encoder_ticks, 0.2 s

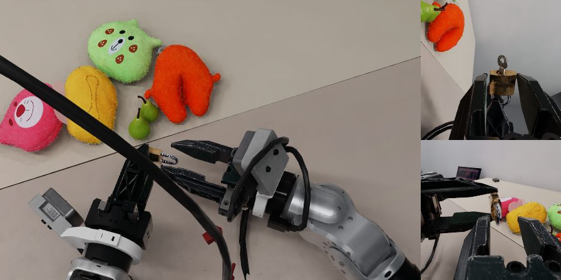R joints -16 -23 13 -9 23 13 26, 350 -23 115, 68 74 -1, 74 -68 -1, 26. L joints -19 -1 2 -5 -100 34 22, 358 9 121, 79 -61 -2, 2 -1 100, 24. Camera 76 47 682, 44 -18 -88, -38 -93 0
1866,1782,2192,1946,2308,2197,2340,26,1837,2033,2068,1989,909,2429,2304,24

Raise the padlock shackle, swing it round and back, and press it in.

1877,1770,2190,1929,2319,2200,2360,26,1832,2032,2062,1990,899,2443,2312,0
